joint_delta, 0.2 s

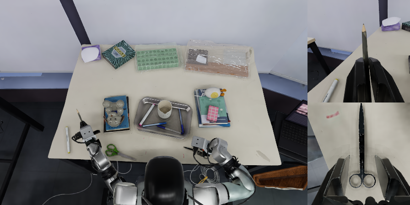R joints -22 -65 20 -27 9 54 66, 222 -182 32, 10 34 -93, 95 -33 -1, 34. L joints -17 17 40 -14 3 30 -10, 322 397 138, 86 51 -6, 50 -85 -16, 7. Camera -29 23 1052, 45 3 -89, 2 -100 -2

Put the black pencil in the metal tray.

R505501499492496506492499 L483498456477515485502496
